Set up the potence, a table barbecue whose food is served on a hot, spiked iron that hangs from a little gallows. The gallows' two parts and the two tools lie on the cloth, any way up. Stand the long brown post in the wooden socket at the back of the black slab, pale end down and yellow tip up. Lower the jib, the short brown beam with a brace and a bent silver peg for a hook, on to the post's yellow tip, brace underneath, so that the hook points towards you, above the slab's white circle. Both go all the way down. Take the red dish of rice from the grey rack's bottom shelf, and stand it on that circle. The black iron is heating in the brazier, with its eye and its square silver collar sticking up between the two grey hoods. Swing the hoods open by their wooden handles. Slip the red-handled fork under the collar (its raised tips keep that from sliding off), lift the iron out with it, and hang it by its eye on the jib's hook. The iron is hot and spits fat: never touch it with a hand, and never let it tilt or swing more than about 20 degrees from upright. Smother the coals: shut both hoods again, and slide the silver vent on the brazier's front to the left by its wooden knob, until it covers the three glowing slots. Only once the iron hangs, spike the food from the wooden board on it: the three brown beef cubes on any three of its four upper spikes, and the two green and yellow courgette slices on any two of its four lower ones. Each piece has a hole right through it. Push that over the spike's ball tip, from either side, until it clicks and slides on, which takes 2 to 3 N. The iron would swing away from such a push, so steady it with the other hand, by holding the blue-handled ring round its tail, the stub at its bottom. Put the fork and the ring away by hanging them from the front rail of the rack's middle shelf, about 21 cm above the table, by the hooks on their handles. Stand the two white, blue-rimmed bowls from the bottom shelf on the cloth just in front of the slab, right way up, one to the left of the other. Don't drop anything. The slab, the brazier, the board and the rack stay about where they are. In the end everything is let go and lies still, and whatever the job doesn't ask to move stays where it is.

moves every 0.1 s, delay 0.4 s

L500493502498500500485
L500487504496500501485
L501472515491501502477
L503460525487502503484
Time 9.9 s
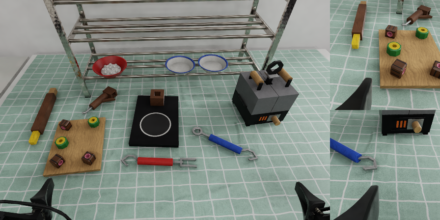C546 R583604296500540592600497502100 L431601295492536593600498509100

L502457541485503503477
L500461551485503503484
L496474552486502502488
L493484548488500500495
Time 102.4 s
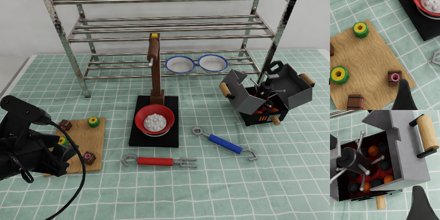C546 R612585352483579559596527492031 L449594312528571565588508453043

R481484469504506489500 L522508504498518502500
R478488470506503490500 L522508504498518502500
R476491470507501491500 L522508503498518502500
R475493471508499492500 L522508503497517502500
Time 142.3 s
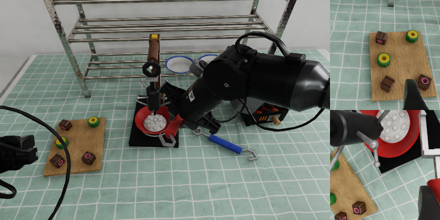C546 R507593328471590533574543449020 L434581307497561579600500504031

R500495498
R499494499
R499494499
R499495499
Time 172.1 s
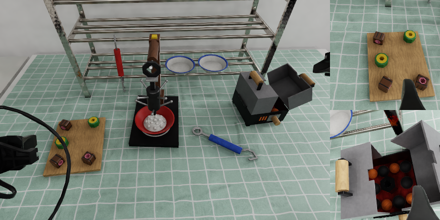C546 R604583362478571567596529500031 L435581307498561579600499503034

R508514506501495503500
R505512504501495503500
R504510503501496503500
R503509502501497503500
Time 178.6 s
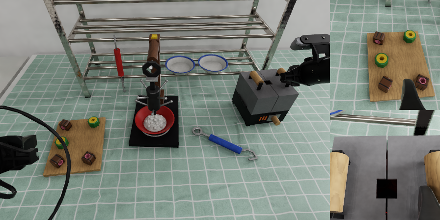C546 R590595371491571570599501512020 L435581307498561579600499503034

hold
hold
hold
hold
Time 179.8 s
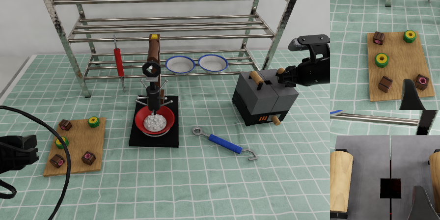C546 R589595371491571570599500513030 L435581307498561579600499503034

R504488484
R504485476499501500500
R500494467496501499500
R496504461492501499500
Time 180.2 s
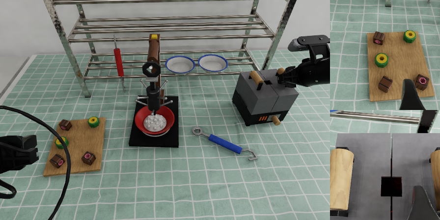C546 R589595371491571569599500513030 L435581307498561579600499503034

R496508469493501499500
R496519474490500499500
R496527478489500498500
R495530479488500499500
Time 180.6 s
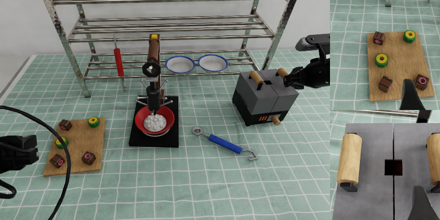C546 R590592361492574567599500512030 L435581307498561579600499503034

R496530484488500498500
R497528490490500499500
R498527494491500499500
R499524495492500499500
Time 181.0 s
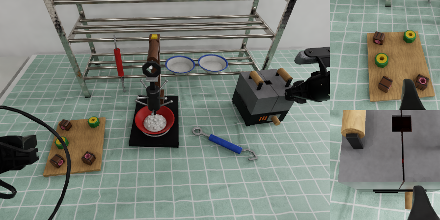C546 R589599353493581558599500512030 L435581307498561579600499503034

R498520496493500500500
R499517496494500500500
R499515497495500500500
R499514498495500499500
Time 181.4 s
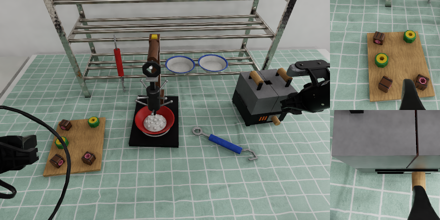C546 R588606350494586550599500512030 L435581307498561579600499503034

R499514498495500499500
R499513498496500499500
R499510499497500500500
R499507500
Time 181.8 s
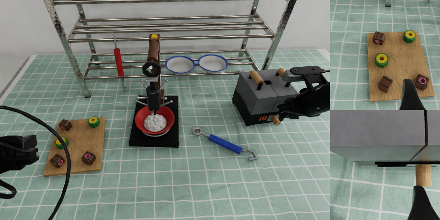C546 R588610349495589546599500512030 L435581307498561579600499503034

R499505500
R500503500
R500503500
R499503500
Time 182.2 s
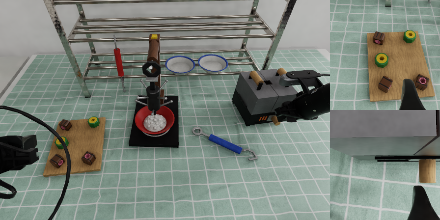C546 R587613349495590543599500512030 L435581307498561579600499503034

R499503501
hold
hold
hold
hold
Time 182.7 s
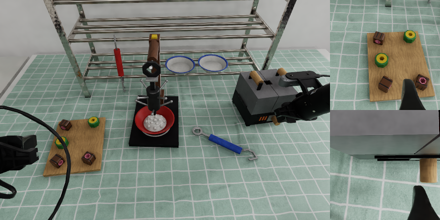C546 R587614348495591542599500512030 L435581307498561579600499503034

hold
R500503502
R500507503
R499514508
R498518512
R498520513
R498519513
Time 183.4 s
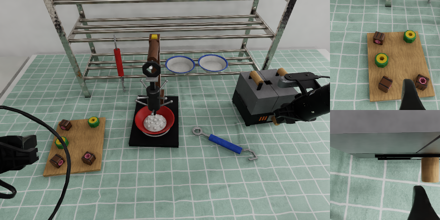C546 R587615348495591541599500512030 L435581307498561579600499503034

R499513511
R499507509
R500502506
R500499505
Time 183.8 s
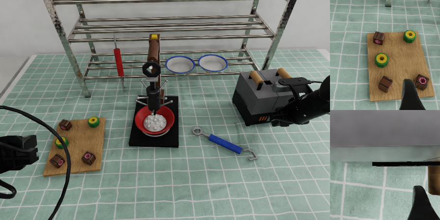C546 R587622351495592540599500512030 L435581307498561579600499503034

R500498503502500500495
R500498503502500500495
R500498503502500500495
R500499502502500499495
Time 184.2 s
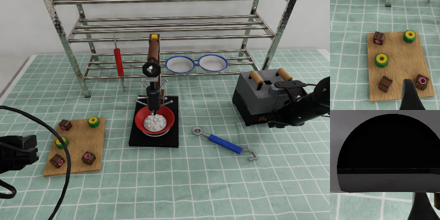C546 R586624353495591540599500512030 L435581307498561579600499503034

R500499501501500500495
R500500500500500500495
R501500499500500500495
R500500499500500500495
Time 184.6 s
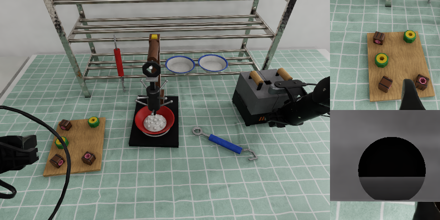C546 R586624353495591542599500512023 L435581307498561579600499503034

hold
hold
hold
hold
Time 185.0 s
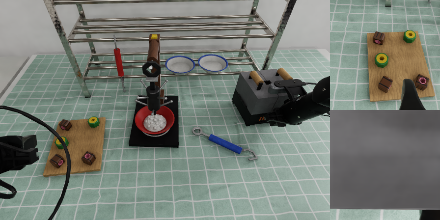C546 R586624354495591542599499512017 L435581307498561579600499503034

R498500499
R497501498
R493501498
R489500497
R485500497
R485501497
R487501497
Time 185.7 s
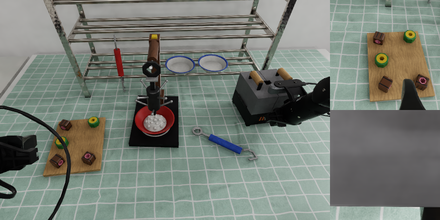C546 R586624354495590543599499512017 L435581307498561579600499503034

R489500497
R490500497
R490500497
R493501498
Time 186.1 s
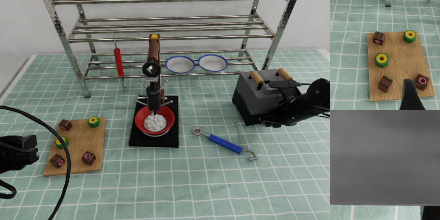C546 R582624353495590543599499512017 L435581307498561579600499503034

R495500498
R495500498
R496501498
R497500498
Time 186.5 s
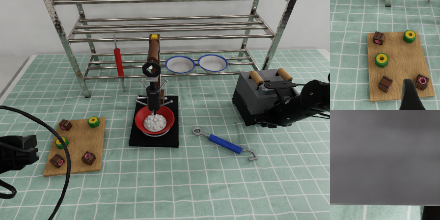C546 R579624353495590543599499512017 L435581307498561579600499503034

R498500498
R498500499
R498500499
R498500498
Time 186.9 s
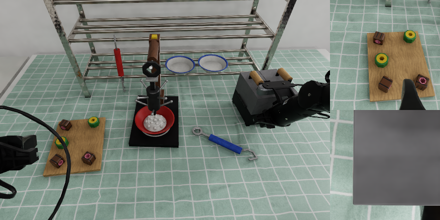C546 R578624352496590543599499512017 L435581307498561579600499503034

R498500499
R498500499
R498500499
R499500499
R499501499499499500515
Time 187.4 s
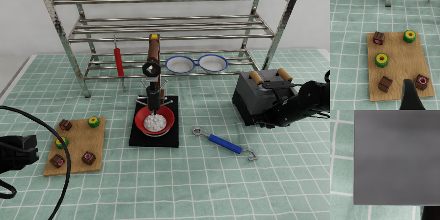C546 R578624352496590543599499511017 L435581307498561579600499503034

R499501499499499500515
R501500500500500500509
R503499501
R503499502
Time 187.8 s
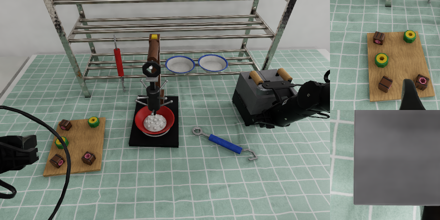C546 R577624352496591542599499512023 L435581307498561579600499503034

R502499502
R503495500
R504490497
R504482493500502501509
R503477489499504502509
R501482487496509505509
R499488488494513508505
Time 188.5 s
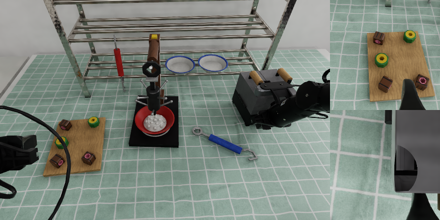C546 R577623352495591542599499513031 L435581307498561579600499503034

R497494490493517510500
R496497493493519512500
R495498494493521513500
R495498495492522513500
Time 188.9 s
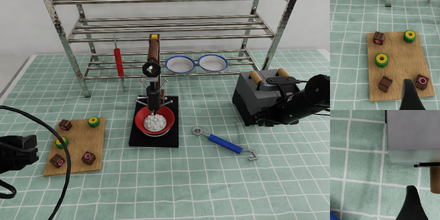C546 R576618348494592540600504506043 L435581307498561579600499503034

R495499495492522513500
R496499495492522513500
R495501494492522513500
R495501494492522513500
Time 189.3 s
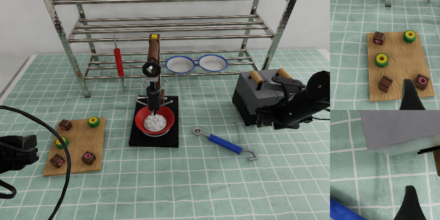C546 R574617345490594533598515485043 L435581307498561579600499503034

R494502494491522513500
R494502493491522513500
R494502493491522513500
R494503493491522513500
